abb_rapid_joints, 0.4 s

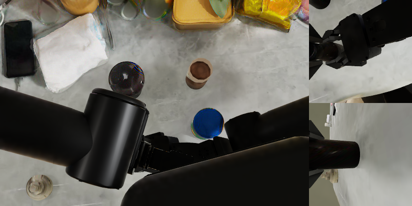R joints -44 -37 111 -112 140 -5 19, 193 96 73, 21 85 -49, -97 24 1, 44. L joints -89 27 -115 -144 63 76 -4, 192 91 159, -2 -1 -100, -86 50 1, 29. Camera 161 42 899, 17 -4 -98, -24 -97 0
T_ROB_R: MoveAbsJ [-43.8,-36.6,111.1,-111.5,139.6,-4.6,19.1], vmax, fine, tool0;
T_ROB_R: g_MoveTo 44.0;
T_ROB_L: MoveAbsJ [-88.7,26.9,-115.0,-143.8,63.0,76.2,-3.7], vmax, fine, tool0;
T_ROB_L: g_MoveTo 29.5;

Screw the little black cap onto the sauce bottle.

T_ROB_R: MoveAbsJ [-43.8,-36.6,111.1,-111.7,139.6,-4.6,19.0], vmax, fine, tool0;
T_ROB_R: g_MoveTo 0.0;
T_ROB_L: MoveAbsJ [-88.8,26.7,-114.8,-143.8,63.7,76.3,-3.5], vmax, fine, tool0;
T_ROB_L: g_MoveTo 0.0;
